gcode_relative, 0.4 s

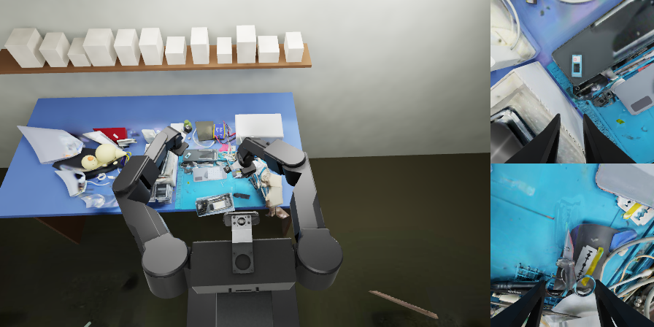R 526 -35 32, 0 1 -100, 92 38 0, 50. L 605 273 102, 14 0 -99, -59 -81 -8, 24. Camera -186 13 1287, 52 -3 -85, -5 -100 1

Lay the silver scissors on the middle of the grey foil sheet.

T1 G91 G1 X0.3 Y0.3 Z-2.8 A0.0 B0.0 C0.0 S45.7
T2 G91 G1 X0.0 Y0.0 Z0.0 A0.0 B0.0 C0.0 S22.7
